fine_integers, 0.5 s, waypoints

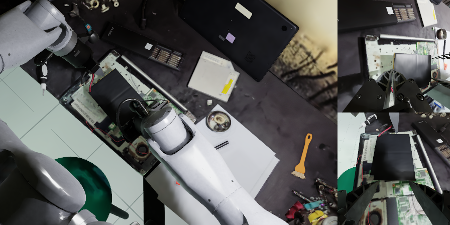R 282 304 50, 8 54 -84, 99 -12 1, 68. L 302 471 52, 19 -43 -88, -9 -90 42, 0. Camera 92 7 1102, 24 22 -95, 68 -74 0
28155,30357,4966,-20185,-17916,-6128,6750,30161,47077,5166,26885,-603,2827,0

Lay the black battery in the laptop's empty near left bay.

26096,34507,5529,-19597,-17603,-6657,6752,28810,48147,4656,26389,-667,2775,0
